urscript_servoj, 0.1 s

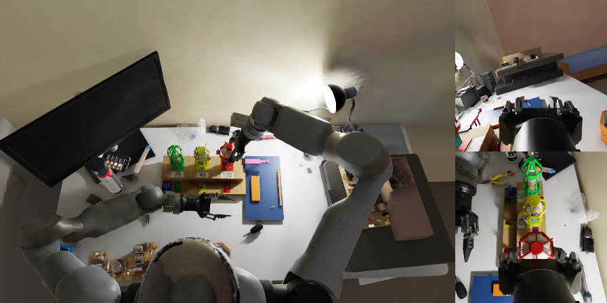R joints -143 -62 81 78 63 -22 -46, 538 -81 165, 0 39 -92, 100 -6 -2, 70. L joints 26 -44 56 -89 -34 -29 31, 338 -86 120, -6 -98 -17, -96 10 -25, 54. Camera -20 -39 1305, 44 -3 -90, -2 -100 2
servoj([-2.4920, -1.0809, 1.4058, 1.3627, 1.0987, -0.3827, -0.8013]) # right
rq_move(80) # right
servoj([0.4506, -0.7648, 0.9754, -1.5546, -0.5895, -0.5023, 0.5413]) # left
rq_move(121) # left

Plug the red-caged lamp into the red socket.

servoj([-2.4850, -1.0838, 1.3982, 1.3623, 1.1023, -0.3801, -0.7996]) # right
rq_move(181) # right
